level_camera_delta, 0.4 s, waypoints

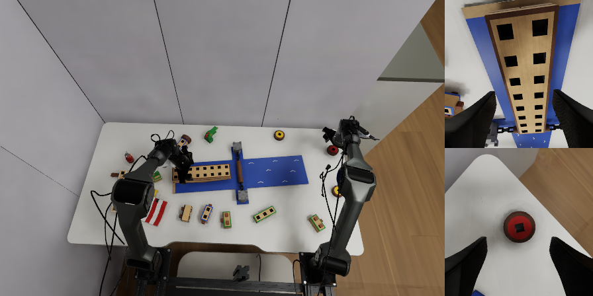R 514 1021 574, 18 97 17, 67 1 -74, 76. L -140 1004 443, 27 96 2, 0 -2 100, 68. Camera 1089, 0 88 48, 100 0 0

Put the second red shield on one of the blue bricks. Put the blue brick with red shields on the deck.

R501499500500500500499 L469440497524562507499
